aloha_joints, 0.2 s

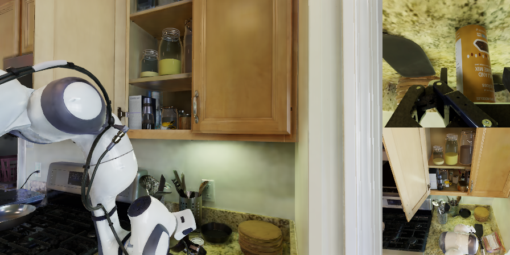R joints 0 48 -13 -118 -8 211 17, 709 -133 74, 70 -16 -70, 22 98 0, 71. Camera 18 -440 512, 91 42 1, 42 -91 1
[0.003, 0.841, -0.220, -2.054, -0.139, 3.678, 0.302, 0.82]

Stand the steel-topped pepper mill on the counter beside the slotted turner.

[0.016, 0.740, -0.228, -2.147, -0.146, 3.657, 0.294, 0.87]
